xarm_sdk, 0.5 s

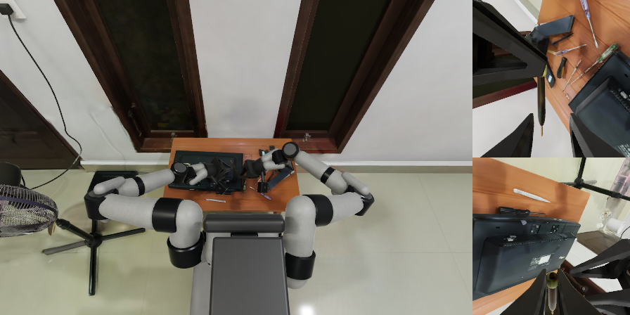R 353 -3 204, -5 70 -72, -31 67 67, 10. L 375 52 211, 36 -71 -60, -30 53 -80, 33. Camera -192 20 1191, 54 0 -84, 1 -100 1
right.set_servo_cartesian([353.2, -3.2, 204.2, 136.8, 10.8, -165.0])
right.set_gripper_position(92)
left.set_servo_cartesian([374.9, 52.1, 211.4, -127.1, -1.3, -152.3])
left.set_gripper_position(308)

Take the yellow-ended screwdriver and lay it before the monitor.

right.set_servo_cartesian([353.2, -3.3, 204.2, 136.8, 10.8, -164.9])
right.set_gripper_position(46)
left.set_servo_cartesian([380.5, 41.9, 216.4, -125.4, -0.6, -154.5])
left.set_gripper_position(315)
